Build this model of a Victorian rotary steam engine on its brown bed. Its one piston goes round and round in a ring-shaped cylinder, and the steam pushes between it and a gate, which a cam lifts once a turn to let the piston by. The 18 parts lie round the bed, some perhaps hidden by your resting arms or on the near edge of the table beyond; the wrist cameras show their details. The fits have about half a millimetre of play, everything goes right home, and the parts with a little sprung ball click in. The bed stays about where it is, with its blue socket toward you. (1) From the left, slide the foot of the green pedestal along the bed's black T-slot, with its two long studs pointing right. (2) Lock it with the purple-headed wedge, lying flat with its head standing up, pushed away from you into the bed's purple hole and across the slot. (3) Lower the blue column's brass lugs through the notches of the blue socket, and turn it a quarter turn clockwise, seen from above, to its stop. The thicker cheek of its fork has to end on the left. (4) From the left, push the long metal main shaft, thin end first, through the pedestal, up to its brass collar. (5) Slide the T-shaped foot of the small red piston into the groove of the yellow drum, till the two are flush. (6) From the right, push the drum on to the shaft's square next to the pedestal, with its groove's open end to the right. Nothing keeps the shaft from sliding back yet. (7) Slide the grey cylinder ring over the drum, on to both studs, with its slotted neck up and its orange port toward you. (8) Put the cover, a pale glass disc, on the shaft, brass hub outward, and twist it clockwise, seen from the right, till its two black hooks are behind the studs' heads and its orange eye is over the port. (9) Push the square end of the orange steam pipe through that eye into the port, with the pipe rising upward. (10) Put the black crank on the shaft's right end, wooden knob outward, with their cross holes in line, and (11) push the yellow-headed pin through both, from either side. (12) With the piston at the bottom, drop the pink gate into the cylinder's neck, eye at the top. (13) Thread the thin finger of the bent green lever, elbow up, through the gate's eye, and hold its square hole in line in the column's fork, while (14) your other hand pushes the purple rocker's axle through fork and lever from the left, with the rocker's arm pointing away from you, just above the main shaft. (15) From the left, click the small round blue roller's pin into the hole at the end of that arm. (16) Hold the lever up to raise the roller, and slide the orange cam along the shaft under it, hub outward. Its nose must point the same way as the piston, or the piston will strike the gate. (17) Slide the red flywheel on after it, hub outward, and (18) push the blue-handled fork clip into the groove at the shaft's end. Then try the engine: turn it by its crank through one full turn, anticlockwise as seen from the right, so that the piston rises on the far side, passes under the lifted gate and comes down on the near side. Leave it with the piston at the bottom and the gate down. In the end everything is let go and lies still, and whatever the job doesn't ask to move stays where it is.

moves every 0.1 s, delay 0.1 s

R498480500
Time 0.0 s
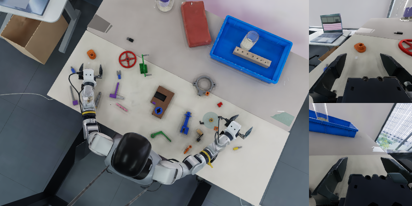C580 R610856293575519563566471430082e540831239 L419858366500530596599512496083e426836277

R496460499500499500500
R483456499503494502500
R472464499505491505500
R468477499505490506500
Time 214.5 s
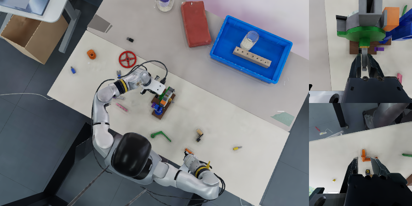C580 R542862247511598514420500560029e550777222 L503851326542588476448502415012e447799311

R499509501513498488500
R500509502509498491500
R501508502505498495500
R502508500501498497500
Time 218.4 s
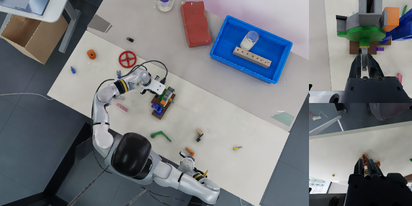C580 R543867249523593528418503558007e552787217 L503851326542588476448502415012e447799311

hold
hold
R498487506503499501494 L500500500500500500514
R497473513507499502494 L500500500500500500512
R497470516508499502494 L500500501500500500509
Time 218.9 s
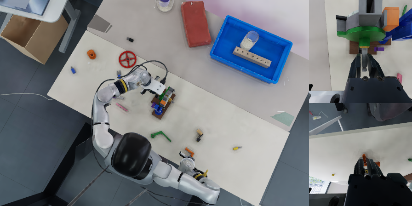C580 R543863249523593529417503556007e551784218 L503851326542588476447502415023e447799311

R492478527513500505494
R490486536517499507494
R493491532515499505494
R495490533515498504494 L496492502500499499500
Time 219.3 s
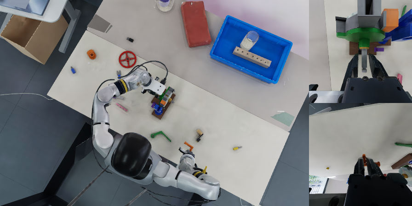C580 R540857259516589543417488554007e550779221 L503851326542588476447502415023e446799311

R496488536517497503494 L494484504500498498500
R497489531515497502494 L495483503
R497488532515497502494 L498480501499500496500
R496484537518496502494 L497478501499500496500
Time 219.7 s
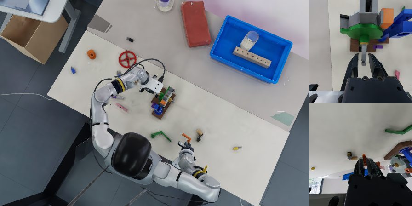C580 R538854268511582557416477550007e551782220 L500847327543587477449502414023e444797311

R496485533516497502494 L497481502500500497500
R496483532516497502494 L504481498499497491505
R496480536518496502494 L508481495498494486505
R497482532516496501494 L508483495498494486500
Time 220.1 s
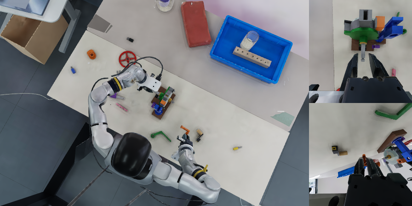C580 R535850279504570571417463541007e552788218 L499841328551583478453505412027e440796310

R497481531516497501494 L509484493497495485500
R496477534518497501494 L510483493497494483500
R496478531516497501494 L509484495498495485500
R497477530517497501494 L511481494498495484500
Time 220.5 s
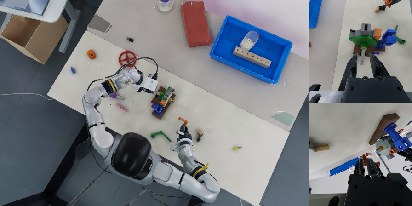C580 R533844289499557582417453531007e553795218 L501837326565573480461509408027e434797309

R496474532518497501494 L511480494498494483500
R496476528517498501494 L508483495498494485500
R497473528517498500494 L509481494498494484500
R496470530519497501494 L510479494497493482500
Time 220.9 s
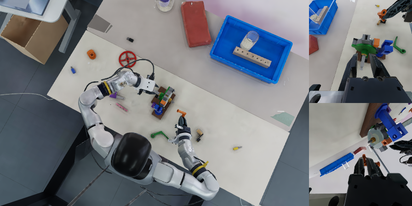C580 R530839297495543590419446521007e553802220 L504833325577562484470513406027e430798307

R497472526517498501494 L508482495498495485500
R497472525517498501494 L509480494498495484500
R496467527519498502494 L509478494498493482500
R497470524517498501494 L507482495498494485500
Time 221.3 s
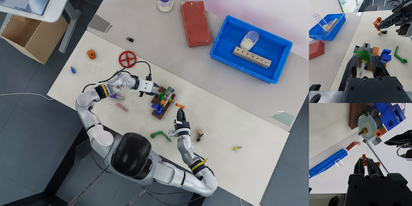C580 R528832305491528596420440510007e553808222 L506829323586549488478515403027e426800305

R498470522518499502494 L508479495498494484500
R496466524520499502494 L508478495498493482500
R497470520517499502494 L506482495498495485500
R498470519517499502494 L507479495499494484500
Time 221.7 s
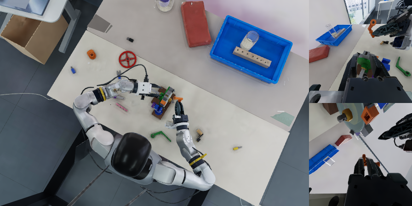C580 R525823313487507599424435494007e551815228 L508824322595531495490514402027e423803303

R496467520520499503494 L507477495498492482500
R497470517517500503494 L508475492497491478500
R502481509510501500494 L508473493497491477500
R504488503505501498494 L508472493497491477500
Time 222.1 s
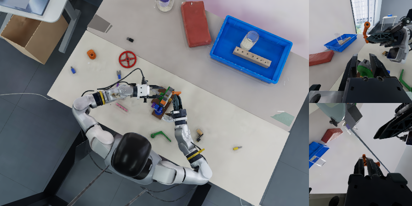C580 R523818318485494599427433485007e550820232 L510818320599510505504512401027e422807301

R503488502505501499494 L508473493498491478500
R503488502505501499494 L505481494499494485500
R503488502505501499494 L504483494500495486500e504517495
R502490502504501499494 L503484495500495487500
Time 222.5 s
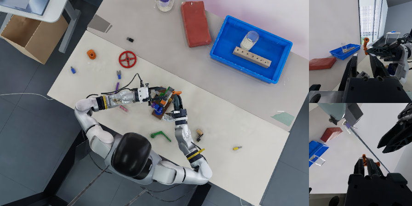C580 R523817318486492599426434484007e550820232 L513812319599491514515507401027e423813300

R502493501 L503483494499495486500
R501496501 L501487496501496491500
L501489495500497492500
L501490495500497492500
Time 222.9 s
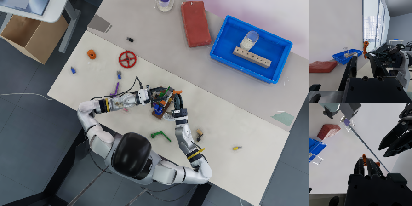C580 R524815319486489598426435482007e550820232 L514808318596479520521504402027e425817299

L502489494499497490500
L502489495500497490500
L502489495500497491500
L500494497500497495500
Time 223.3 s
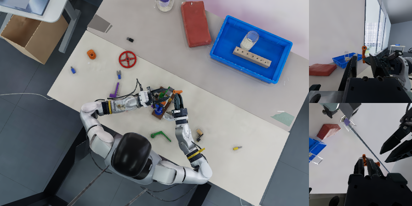C580 R524815319486489598426435483007e550820233 L515805317592469524525500403027e427820298

L499497498
L499498498
L499498496
L499498496
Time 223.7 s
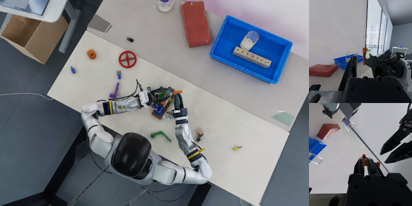C580 R524815319486489598426435483007e550820233 L515805318591469526527499404027e428821298

L499498496
L499498497
L499498499
L500499499
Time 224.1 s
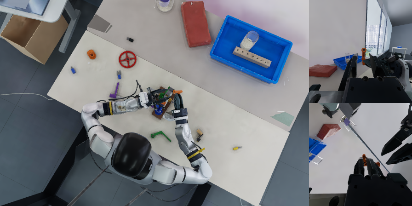C580 R524815319486489598426435483007e550820233 L515804317591468525527499404027e428821298

hold
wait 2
L507501501
L513503502499501500500
L517504503
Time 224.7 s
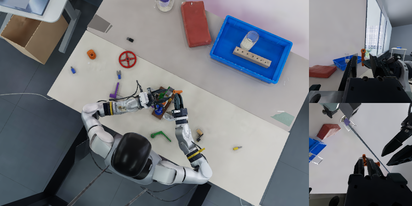C580 R524815319486489598426435483007e550820233 L516803317591466525526498404027e430822298

L516506504
L513505503500501501500
L508504503
L507503502
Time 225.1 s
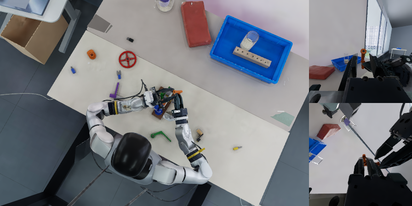C580 R524815319486489598426435483007e550820233 L521805318591467525526497403027e434823299

L508501501
L510501501
L510501502
L508502502
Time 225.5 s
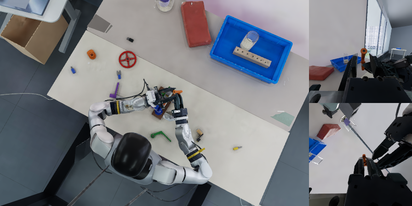C580 R524815319486489598426435483007e550820233 L523805318591467525526497403027e436824299

L505502501
L503501500
L502500499501501501473
L502500499501501501473
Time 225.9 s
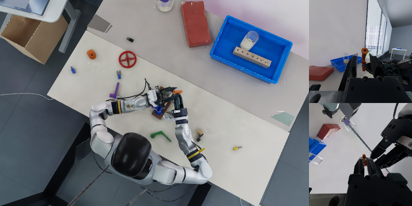C580 R524815319486489598426435483007e550820233 L524806319591467525526497403021e437824299

L502500499500501501486
L502500499500501501491
L502501499500500501491
L501501499500500501491
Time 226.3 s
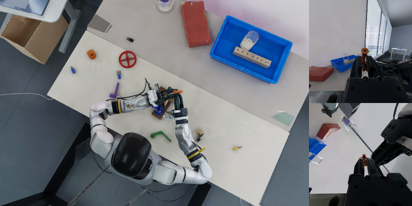C580 R524814319487489598426435483007e550820233 L524805319591467525526498403010e437824300

hold
hold
hold
hold
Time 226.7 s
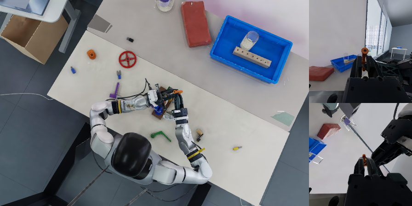C580 R524815319487489599426435483007e550820233 L524805319591468525526498403010e437823300

R499501500500499500514
R499501500500499500512
R499499499500500500508
R502499500 L499497501
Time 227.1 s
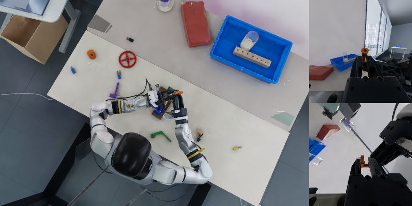C580 R523815319485490598426435482018e550820233 L525806318592469525525498403010e437823300

L499497501
L499497502
L499498502
L499499502
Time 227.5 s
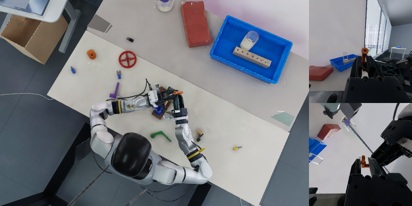C580 R524815319486490599426435483018e550819232 L525806318592468524525498403010e438824300

R503498492500500502500
R506497484499500503500
R509496478499500504500
R508493478500499505500
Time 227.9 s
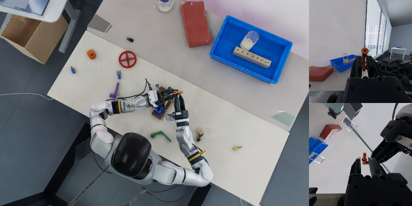C580 R526815314487491599427434484018e551817228 L525805318591468525525498403010e438824300

R503498483498499512533
R499502489496499518533
R495507493495499522521
R494510494494499523500
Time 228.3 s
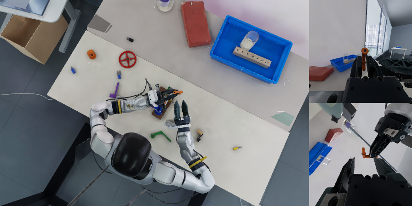C580 R526815309487493599439422487050e551815223 L525806318591468525526498403010e438824300

R494511494493499523500
R494512494493499523500
R494512494493499523500
R493512494493499523500
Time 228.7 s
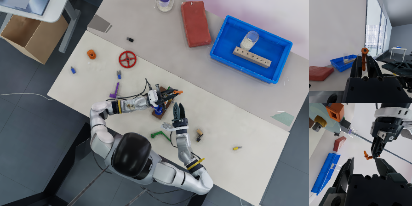C580 R524819308488498599462408493050e549817221 L525806318591468525526498403010e438824300

R493512494493499522500
R493512494493499523500
R493512493493499523500
R492512493492499523500
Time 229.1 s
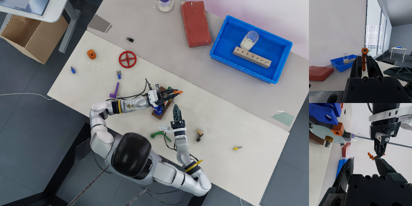C580 R523822306488502599484401500050e548819220 L525806318591468525526498403010e438824300

R492512493493498523500
R492511494493498523500e490509490
R492512493493498523500e489510490
R492512494493498523500
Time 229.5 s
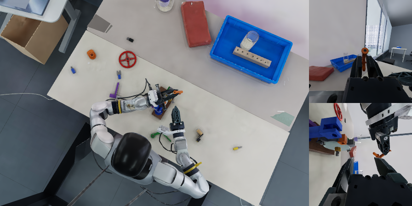C580 R520826304485507599515401509050e545821217 L525806318591468525526498403010e437823300

R493514494492498522500
R492513494492499523500
R492514493492499524500
R492514493492499524500
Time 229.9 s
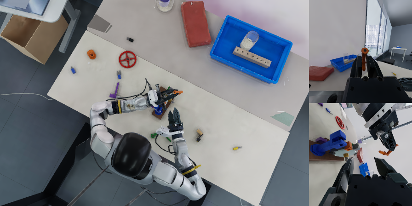C580 R518830302482511598539410518050e542823215 L525806318591468525526498403010e437823300

R492514493492499524500
R492513493492499523500
R492513492492499523500
R492513492493499524500
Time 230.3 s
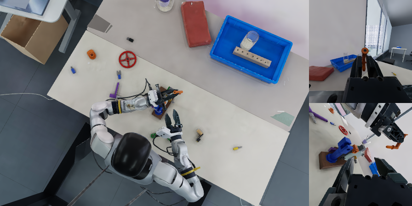C580 R516833300478514597558422524050e541824213 L525806318591468525526498403010e437823300

R491513492492498524500
R491513493492498524500
R491513493492498524500
R491513492492499525500
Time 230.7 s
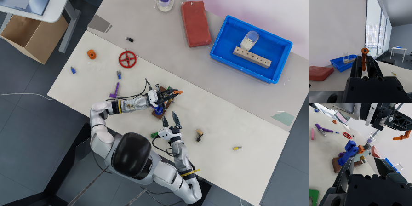C580 R514838298472516595577445532050e538825211 L525806318591468525526498403010e437823300

R491513492492499525500
R491513492492499524500
R493509494495499517500
R493509494495499515500
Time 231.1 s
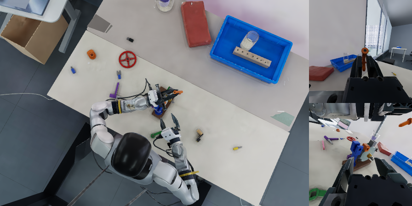C580 R512841296468516593588468535050e536826210 L525806318591468525526498403010e437823300

R493509494495499515500
R492510493494499517500
R492509493494499517500
R492509493494499517500
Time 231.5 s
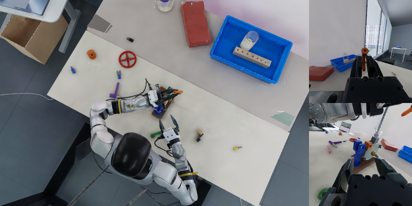C580 R511844295465516592591483537050e535827209 L525806318591468525526498403010e437823300

R493509493495499517500
R494507494496499512500
R495505496497500508500
R496503497498500504500
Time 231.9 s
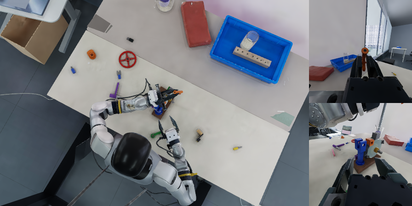C580 R510845295463515592593496538050e534827209 L525806318591468525526498403010e437823300

R496503497498500503500
R496503497
R496503497
R497501497
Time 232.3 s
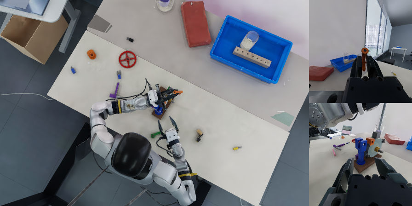C580 R509846294463515592593498538050e533827208 L525806318591468525526498403010e437823300

R498500498
hold
hold
hold
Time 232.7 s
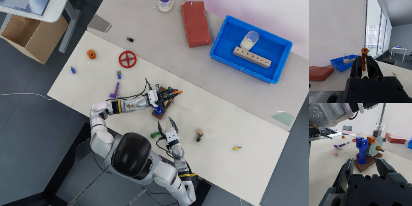C580 R509846294463515592593499538050e533827208 L525806318591468525526498403010e437823300

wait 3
L500506496501505505491
L501513493502510511491
L502518490503514516491
L503518486503516516491
L502519486502515517491
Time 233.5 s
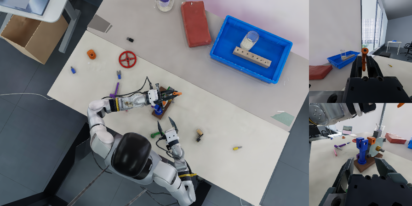C580 R509846294463515592593499538050e533827208 L524811316598482512513505401010e435819302

L502519487502515517491
L501519487502515517491
L501520488502515517491
L500521491502513518491
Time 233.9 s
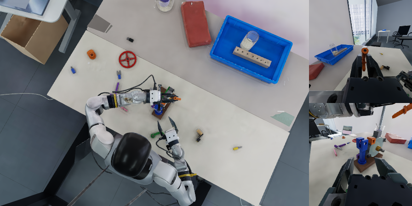C580 R509846294463515592593499538050e533827208 L525817312600501493493510401009e434814305

L500521491502513518491
L499521491502513517491
L499521492502513517491
L499521492502513518491
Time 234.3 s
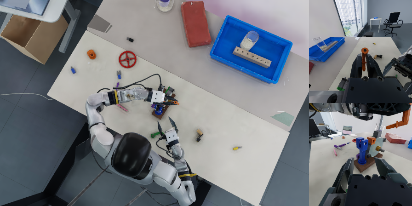C580 R509846294463515592593499538050e533827208 L525823308595521477475510404010e437809307

L499520492503514518491
L499520493503513517491
L499518495503510514491
L499515497503508512491
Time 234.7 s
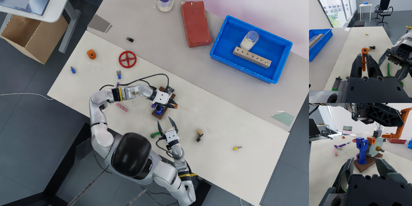C580 R509846294463515592593499538050e533827208 L525829304584539463458506410009e441806309

L499509500502504508491
L497506502502504506491
L495505503501504505491
L495505503502504506491
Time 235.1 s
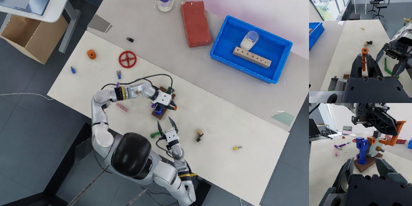C580 R509846294463515592593499538050e533827208 L524833303578546458451503413009e444804310

L495505504502504506491
L495504503502504505491
L497502503502502503491
L499500503
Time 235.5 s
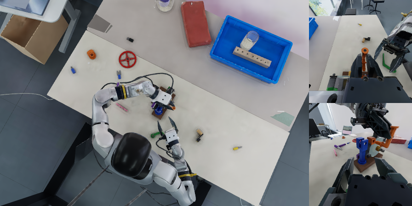C580 R509846294463515592593499538050e533827208 L522834304573551455447501415009e445803310

L500499503
L501498503
L501498503
L501498503
L501499502
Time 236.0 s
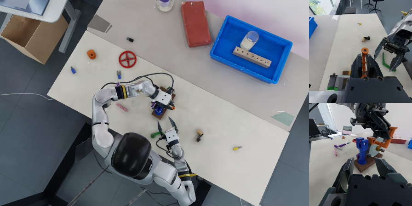C580 R509846294463515592593499538050e533827208 L522834304573552455447502415009e445803310

L500499502
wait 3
L499500501497500500491
L499500502495500499491
L499500503493500499491
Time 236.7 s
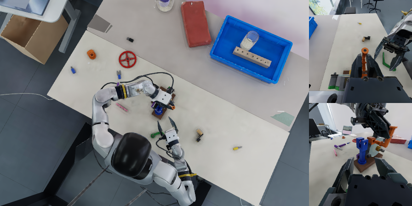C580 R509846294463515592593499538050e533827208 L522834305573552455447501415010e445803310

L499499502492499498491
L500498501494499498491
L500498500496500498491
L500498499
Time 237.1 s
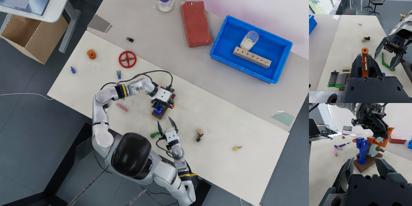C580 R509846294463515592593499538050e533827208 L521835306573549453448497415010e445804310

L500498498
L500499498
L500499498
L501499498
